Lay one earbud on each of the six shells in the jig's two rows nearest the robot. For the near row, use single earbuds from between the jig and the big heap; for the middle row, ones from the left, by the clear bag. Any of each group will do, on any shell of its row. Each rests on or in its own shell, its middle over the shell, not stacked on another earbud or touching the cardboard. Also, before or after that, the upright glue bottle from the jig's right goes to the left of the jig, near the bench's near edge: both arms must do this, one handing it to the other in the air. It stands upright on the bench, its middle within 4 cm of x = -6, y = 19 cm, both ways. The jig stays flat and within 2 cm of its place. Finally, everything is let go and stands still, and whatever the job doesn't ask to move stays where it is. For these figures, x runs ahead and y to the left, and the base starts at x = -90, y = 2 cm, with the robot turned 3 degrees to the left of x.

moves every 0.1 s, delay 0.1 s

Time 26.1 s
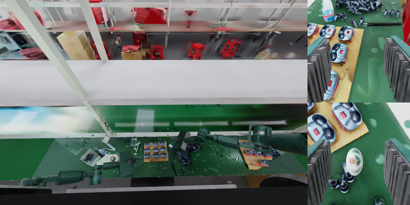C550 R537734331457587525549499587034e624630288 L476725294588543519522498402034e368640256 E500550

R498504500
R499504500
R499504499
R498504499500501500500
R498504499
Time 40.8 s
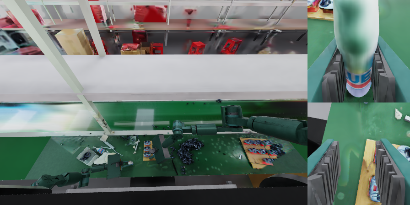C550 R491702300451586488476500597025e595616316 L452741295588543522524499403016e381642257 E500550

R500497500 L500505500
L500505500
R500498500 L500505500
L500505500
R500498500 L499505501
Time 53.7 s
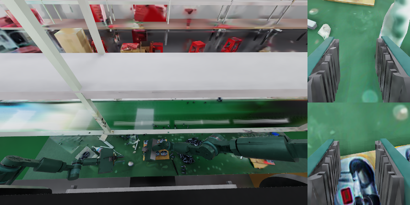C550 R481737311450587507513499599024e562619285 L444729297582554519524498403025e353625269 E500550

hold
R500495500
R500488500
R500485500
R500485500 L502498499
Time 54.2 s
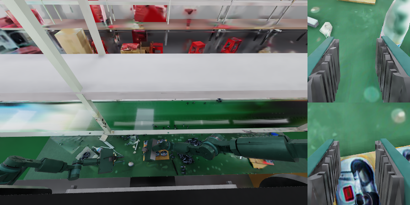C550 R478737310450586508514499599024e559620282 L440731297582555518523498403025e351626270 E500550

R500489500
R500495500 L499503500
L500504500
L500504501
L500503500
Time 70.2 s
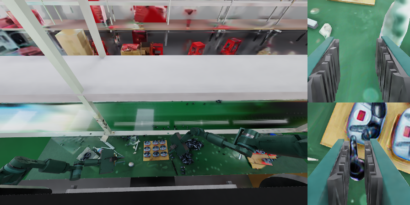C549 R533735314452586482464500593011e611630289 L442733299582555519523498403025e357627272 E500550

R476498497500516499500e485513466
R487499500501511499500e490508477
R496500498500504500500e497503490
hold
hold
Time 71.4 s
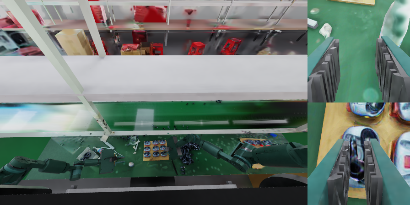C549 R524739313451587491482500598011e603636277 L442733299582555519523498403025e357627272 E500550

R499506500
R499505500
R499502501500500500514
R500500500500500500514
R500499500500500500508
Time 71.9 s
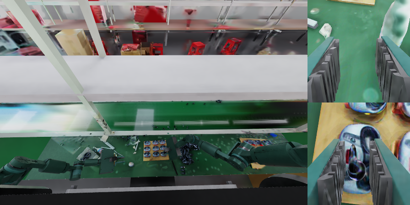C549 R524741313451587491482500598020e601635278 L442733299582555519523498403025e357627272 E500550

hold
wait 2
R500494500
R500488500
R500486501
R501487499
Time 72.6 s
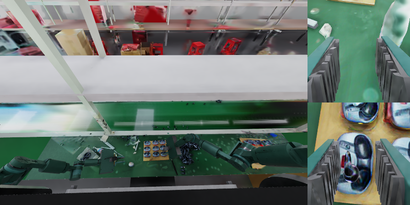C549 R523737314450586492483499599024e602635277 L442733299582555519523498403025e357627272 E500550

R501490499
R501496500
hold
hold
hold
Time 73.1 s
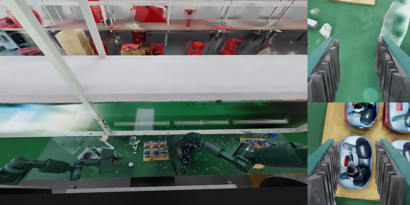C549 R523734314450586492483499599024e606636276 L442733299582555519523498403025e357627272 E500550

R504498500e505501497
R517494501500502501500e517502493
R533489502500503501500e532502488
R545482501e542501485
R551477496e547498482
R550474492e548495482
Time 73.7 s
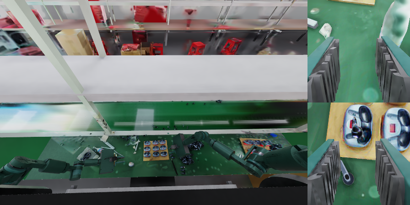C549 R538728314449586493485499599024e619636271 L442733299582555519523498403025e357627272 E500550

R545475488500499499500e544492484
R535478488500498499500e534492488
R521486491e520494493
R508495496e507497498
R502500499
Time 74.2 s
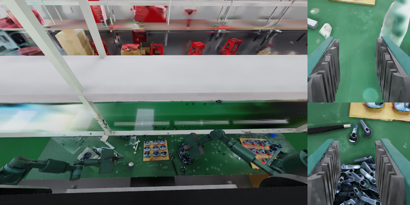C549 R556717310450587493483499599024e637633265 L442733299582555519523498403025e357627272 E500550

hold
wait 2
L502500502501499501500e500500499
L506499507502499501500e502501498
L512498514503499501500e505503498
L518496521504498501500e508504499
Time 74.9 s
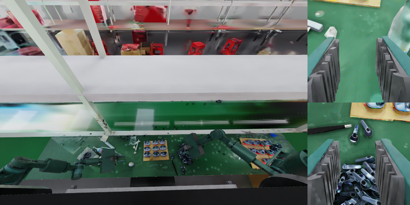C549 R556717310450586492483499599024e638633265 L444733302581555521524501403025e358627271 E500550

L522495528505497502500e510505499
L524493534506497503500e512506497
L524491537506496503500e514506496
L522490542506494504500e515507496
L519490542505493505500e517507494
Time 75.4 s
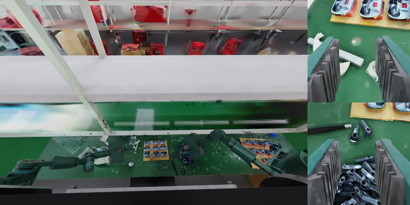C549 R556717310450586492483499599024e638633265 L455729320576557532530512406025e365630270 E500550

L513490544504492506500e518508493
L509491541503492506500e519508493
L504493538501491506500e521508492
L498496532498491506500e521507491
L492499527496491507500e520507491
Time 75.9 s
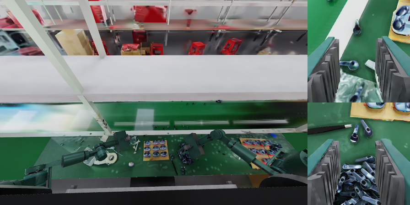C549 R556717310450586492483499599024e638633265 L460725342563563545542521412025e375634266 E500550

L487502520495491507500e521506490
L484506511493492506500e520506488
L483510503491492505500e521505488
L484512495490493504500e520505488
L484513489489494504500e519504489
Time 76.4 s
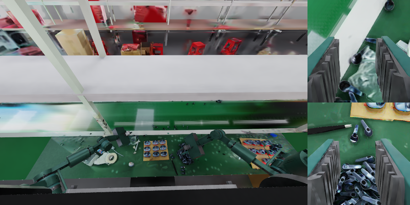C549 R556717310450586492483499599024e638633265 L451728349548576545553515417025e386638260 E500550

L486514484489495503500e517503490
L488513481490496503500e515502490
L490512480490497502500e513502491
L493509482492498501500e511501493
L496506487495498500500e508501495
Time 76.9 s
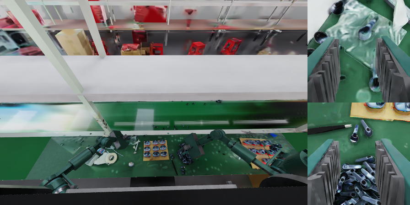C549 R556717310450586492483499599024e638633265 L445735340541585532559502420025e394639256 E500550

L499504492497499500500e504500497
L500502497e502500500
hold
hold
hold
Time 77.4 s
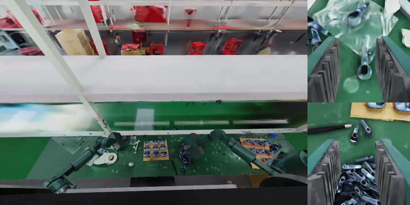C549 R556717310450586492483499599024e638633265 L444737337540587529561499420025e396639254 E500550

hold
L501505498500502500500
L502511496500504500500
L502512497500504500500
L502509498
L501509500
L501511500
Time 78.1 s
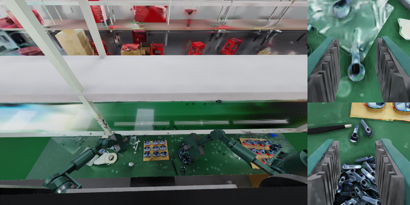C549 R556717310450586492483499599024e638633265 L445742334542587527556499417025e397639257 E500550

L501506501
L500503501
L500504500
L501502500500500500495
L501500500500500500495
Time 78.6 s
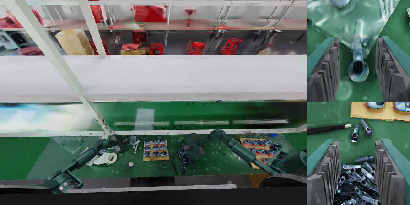C549 R556717310450586492483499599024e638633265 L444746335541587527556499417024e397639259 E500550

L500500500500500500492
L500500501500500500492
L500500500500500500492
L500499500500500500493
L500500500500500500494
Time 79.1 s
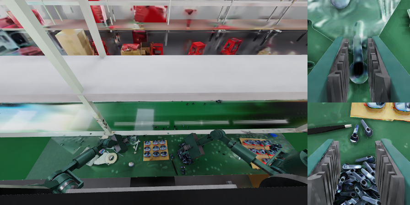C549 R556717310450586492483499599024e638633265 L444746335541587527556499417013e397639259 E500550

L500500500500500500495
L500499500500500500495
L500494500500500500506
L500488500
L500486500
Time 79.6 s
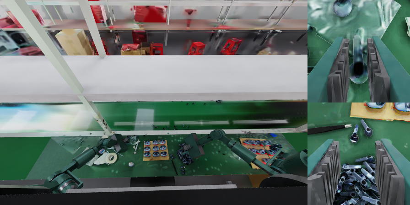C549 R556717310450586492483499599024e638633265 L445743335542587527557499418013e397639259 E500550

L500487499
L500487499e491500495
L499487500e490500496
L498486500
L500492500
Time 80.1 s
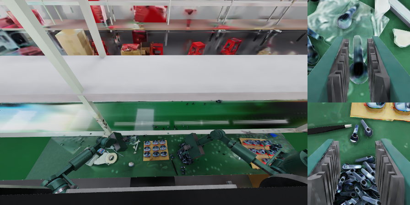C549 R556717310450586492483499599024e638633265 L446736335542587527556499417013e394639255 E500550

hold
hold
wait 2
L505499500500501499500e500499502
L520496499499502498500e504499506
L539492497499504497500e511498511
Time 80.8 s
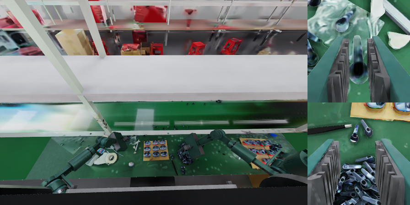C549 R556717310450586492483499599024e638633265 L447735335543587526556498417013e395639255 E500550

L555488496499505495500e516497516
L568485493498506494500e521495521
L574482491497508495500e525492525
L575479488498509496500e528490527
L573479485499509498500e529488526
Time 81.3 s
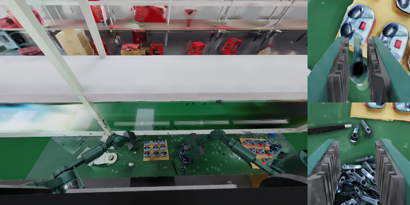C549 R556717310450586492483499599024e638633265 L480728331552583517545490411013e404636265 E500550

L567480484499508499500e531485526
L560480486500508500500e531483525
L551482489501507502500e532481523
L542484493502506503500e530480521
L534486497503505503500e528480518
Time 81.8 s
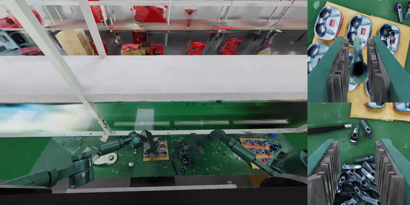C549 R556717310450586492483499599024e638633265 L512718325553584509532490406013e419628278 E500550

L527488500504504504500e525481515
L521489504504503504500e522483512
L515491506504502503500e518486509
L510493506503501502500e512490506
L505496504e507494503
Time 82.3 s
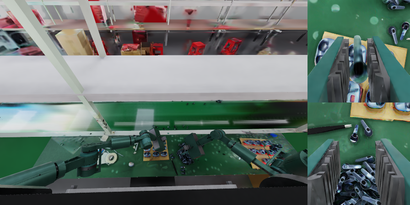C549 R556717310450586492483499599024e638633265 L524713326548587512528498404013e431620285 E500550

L503498502e502497501
L501499500
hold
hold
hold
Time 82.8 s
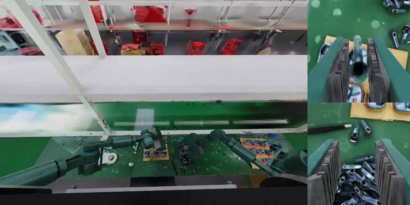C549 R556717310450586492483499599024e638633265 L525712326548587512527498404013e433618286 E500550

hold
L500506500
L500512500
L500513499
L501512499
L502512499
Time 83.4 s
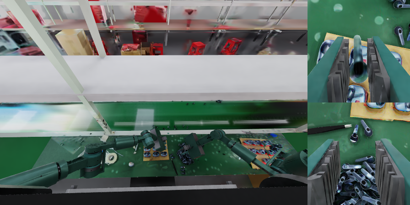C549 R556717310450586492483499599024e638634265 L524717327548587512527499404013e437618284 E500550

L502512500
L500514500
L500512500
R500497500 L500511500
R500496500 L500511499e505501504
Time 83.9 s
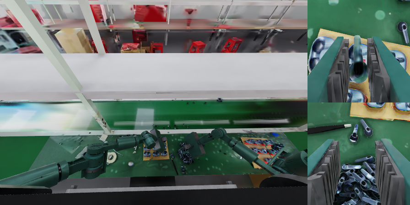C550 R554715307450586493484499599024e637635262 L523721324548587512527498404013e437618280 E500550

R500496499 L500510500e504500505
R500495499 L501508502
R500497500 L501508500
R500498500 L499508500
R500496500 L499506501e502503502
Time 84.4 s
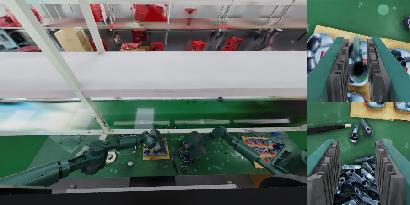C550 R553712307450586492483499599024e638635263 L522722324548587513528499404013e439617281 E500550

R500497500 L501506500
R500497500 L501505500
L500505500
R500498500 L500505500
L500505500
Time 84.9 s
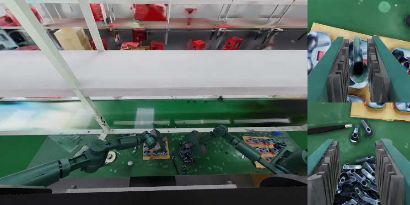C549 R557707310450586492483499599024e643632266 L526720327548587513528498404013e443614284 E500550

L500505500
R500498500 L500505500e500500506
L501505500e500500507
R500498500 L501505500
L500505501
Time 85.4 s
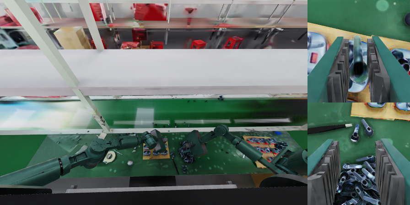C550 R557707308451587492483499599024e643634265 L527722325548587512528498404013e444615284 E500550

L500505500
R500498500 L500504499e498502505
L500502500e498500505
R500498500
hold
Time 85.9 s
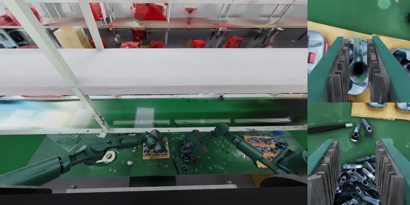C550 R557705308451587492483499599024e644633266 L527722325548587512528498404013e444614285 E500550

hold
hold
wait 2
L499505501
L499510502
L499511502
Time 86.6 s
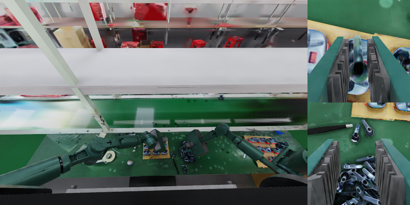C550 R557704308450587492483499599024e644633266 L527722325548587512528498404013e444614285 E500550

L499509501
L500508501
R500497500 L500508500
R500497500 L500507500
R500497500 L500503500500500500514e503499500
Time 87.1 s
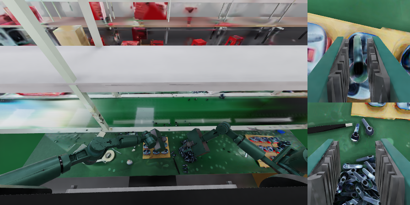C550 R552698310450587492484499599024e639630267 L521719328548587512527499404013e438611287 E500550

R500497499 L500501500500500500512
R500496500 L500499500500499500506
R500497500
R500498499
hold
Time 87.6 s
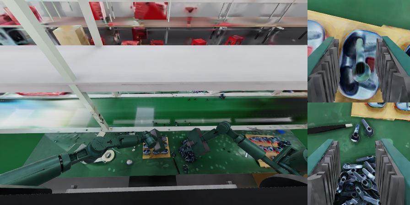C550 R557701306450587492484499599024e645634265 L526724324548587512527498404025e443615285 E500550

L500494500
L500488500e489487521
Re498494500 L499485504e491484521
Re498494500 L499485503e494483517
L500488500
